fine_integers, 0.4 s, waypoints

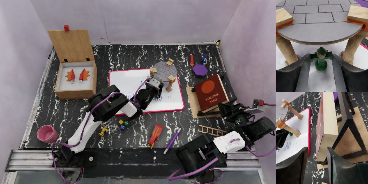R 219 -399 153, 98 11 -16, 1 -84 -54, 35. L 402 -115 58, 83 -56 -1, -56 -83 1, 40. Camera -168 12 930, 51 -1 -86, 0 -100 1
21869,-39853,15277,-20494,4792,-16905,3548,40155,-11520,5841,18989,-5722,18697,4028

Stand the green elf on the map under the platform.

21878,-39867,15304,-20499,4783,-16911,3604,40155,-11520,5841,18990,-5737,18705,5410
